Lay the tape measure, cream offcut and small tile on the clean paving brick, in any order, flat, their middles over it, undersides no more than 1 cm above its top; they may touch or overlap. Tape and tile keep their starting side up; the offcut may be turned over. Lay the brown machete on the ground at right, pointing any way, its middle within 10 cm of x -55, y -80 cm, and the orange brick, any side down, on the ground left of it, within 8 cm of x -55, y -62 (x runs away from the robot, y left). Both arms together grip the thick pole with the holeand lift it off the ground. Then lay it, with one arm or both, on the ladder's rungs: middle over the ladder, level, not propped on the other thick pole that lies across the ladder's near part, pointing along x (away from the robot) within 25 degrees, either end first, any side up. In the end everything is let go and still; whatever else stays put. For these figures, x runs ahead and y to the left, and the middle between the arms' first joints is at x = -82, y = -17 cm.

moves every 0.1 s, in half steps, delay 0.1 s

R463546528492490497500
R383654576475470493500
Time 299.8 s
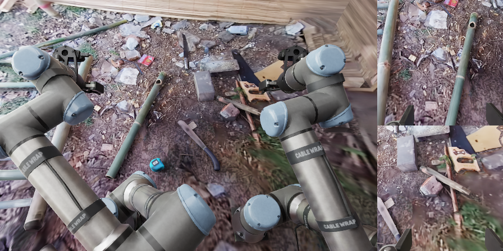C555 R583655397498587550600502501088 L412653390497586551600503501087

R383652576475472493500
R322746588463456488500
R359698562471464491500
R361704544471464491500
R403646524479474494500
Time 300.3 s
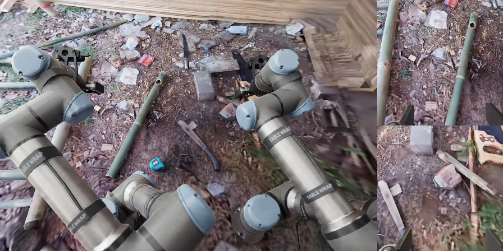C555 R564680409494593537599499517088 L412653390497586551600503501087

R436598511486484495500
R463556506492490497500
R482528502496496498500
R490514501
R494506499
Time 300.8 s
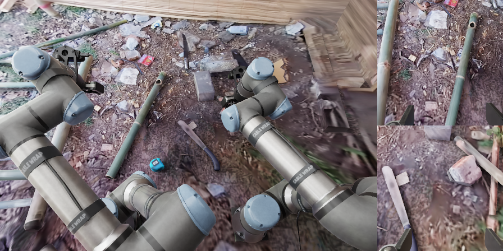C555 R555695411494595530597498526088 L412653390497586551600503501087

hold
hold
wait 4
R484526500496494500500
R442600498484482496500
R389698482471466491500
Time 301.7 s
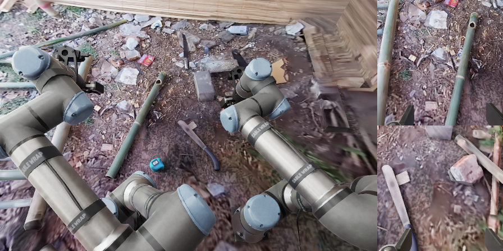C555 R553697411494596529596498527088 L412653390497586551600503501087

R397686481473468491500
R372754450463458486500
R404696454473466489500
R400740419465460484500
R429682432475468487500
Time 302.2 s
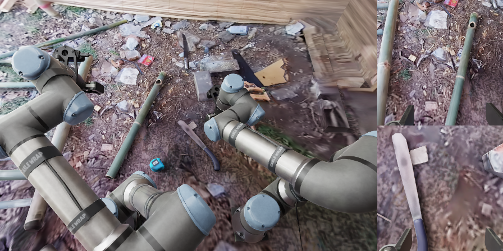C555 R538726407496599513590498543088 L412653390497586551600503501087

R433698411471466485500
R451668414475470487500
R465626432481478490500
R479582454486484495500
R489546473492492497500
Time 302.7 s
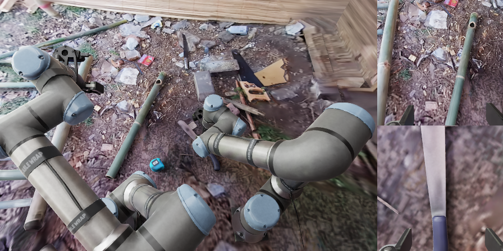C555 R529752396501600500582499557088 L412653390497586551600503501087

R495522485
R497512494
R498506496
hold
hold
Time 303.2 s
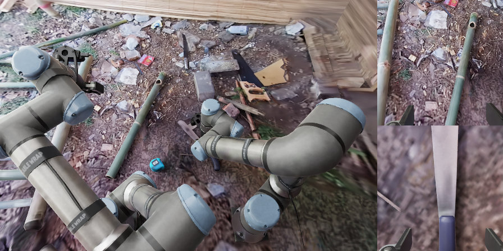C555 R528756393502600497581500559088 L412653390497586551600503501087

hold
hold
hold
R504504498502500502468
R509512495502500504468
R509520495502500502468
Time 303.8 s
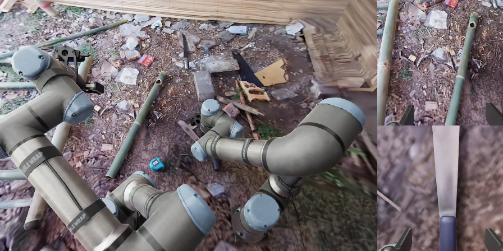C555 R528757393502600497581500559087 L412653390497586551600503501087

R506526497
R504532498502500502484
R504534498
R502534498
R502534498
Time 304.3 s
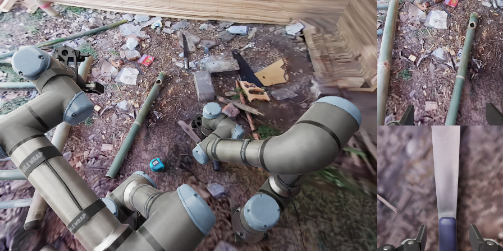C555 R528761392501600498580500559056 L412653390497586551600503501087

R502526500
R502520500
R502512500500500500481
R502508500500500500481
R500504500500500500481
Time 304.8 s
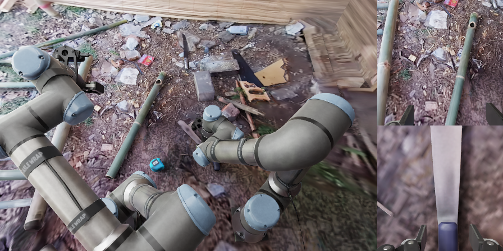C555 R528764392500600498580501559056 L412653390497586551600503501087

hold
hold
hold
hold
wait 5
R500500500500500500464
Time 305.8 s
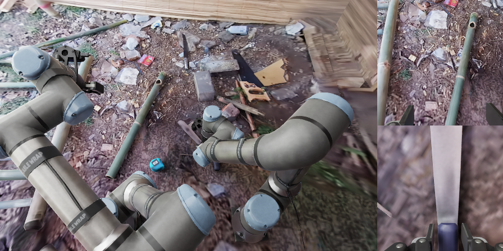C555 R528765392500600498580501559037 L412653390497586551600503501087

R500500500500500500464
R500500500500500500464
hold
R500500500500500500475
R500500500500500500475
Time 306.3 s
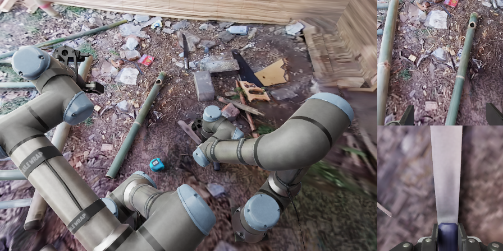C555 R529765392500600498580501559026 L412653390497586551600503501087

R500500500500500500475
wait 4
R502478500
R502458502
R525424511
R548396521
R573380530
R591372536
R601368539
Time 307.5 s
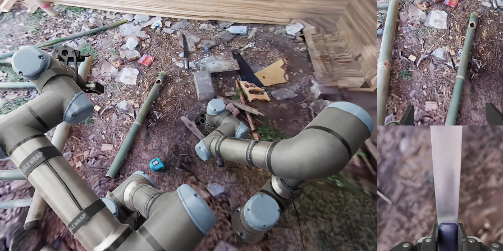C555 R533754394501600498581501559026 L412653390497586551600503501087

R606366539
R608364540
R610364540
R599380536
R585396531
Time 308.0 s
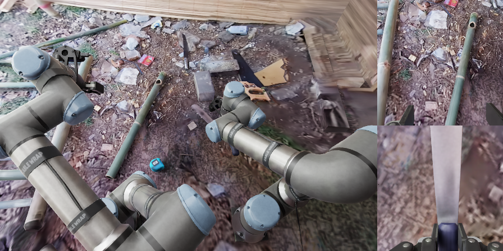C555 R549734399500600498581501559026 L412653390497586551600503501087

R560428522
R537454514
R521474508
R510486505
R504490504
